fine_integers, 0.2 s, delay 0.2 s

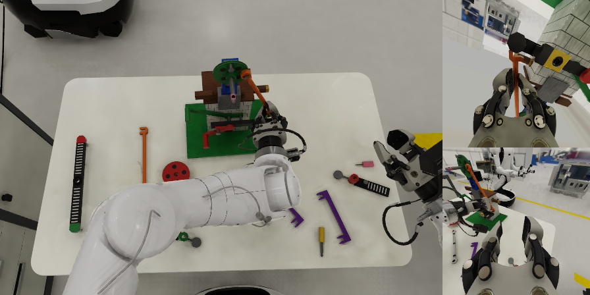R 452 -315 261, 87 49 -3, 49 -87 0, 39. L 594 -88 173, 96 -8 -26, -3 91 -40, 9. Camera 186 53 897, 39 -2 -92, -6 -100 0
45218,-31514,26073,-19714,-5148,-19084,3940,59441,-8817,17300,-3143,18174,-3637,912

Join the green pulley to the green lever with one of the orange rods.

45234,-31543,26091,-19707,-5143,-19083,3992,59244,-6374,16380,-1971,18435,-2130,0
